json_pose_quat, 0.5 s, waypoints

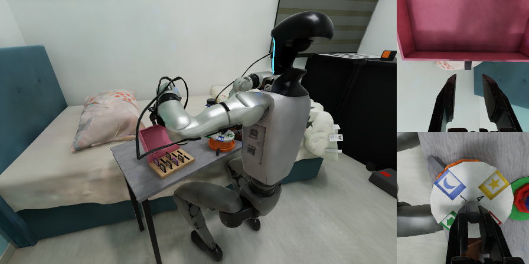R 230 -11 172, 7 29 -95, 99 -15 3, 15. L 343 265 270, 74 8 -67, -10 100 1, 34. Camera -272 501 563, 70 -51 -49, -59 -81 0
{"right": {"position": [0.230, -0.011, 0.172], "rotation": [0.088, -0.748, -0.646, -0.124], "gripper": 0.015}, "left": {"position": [0.343, 0.265, 0.270], "rotation": [0.405, -0.041, 0.913, 0.025], "gripper": 0.034}}

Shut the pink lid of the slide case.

{"right": {"position": [0.225, -0.019, 0.171], "rotation": [0.080, -0.772, -0.623, -0.098], "gripper": 0.000}, "left": {"position": [0.343, 0.265, 0.271]}}
